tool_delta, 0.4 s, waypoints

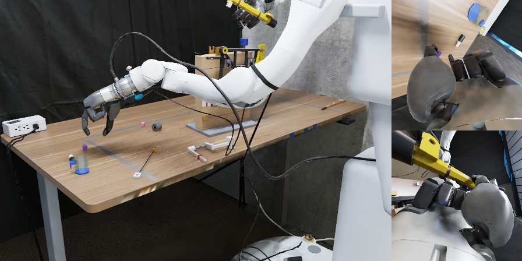R 174 32 1507, 2 -17 -98, 50 -85 16, 19, tips -77 -149 222, -76 -177 223, -38 -138 130, -17 -140 127, 0 -149 119. L -322 421 1223, -9 98 -18, -96 -14 -24, 38, tips -58 147 220, -59 197 221, -22 149 125, -2 151 121, 15 158 110. Camera 496, 0 32 95, 100 0 0

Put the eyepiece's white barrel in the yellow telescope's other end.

R500499500500500500481t500501500i500500500 L524580529519500478499l500500500
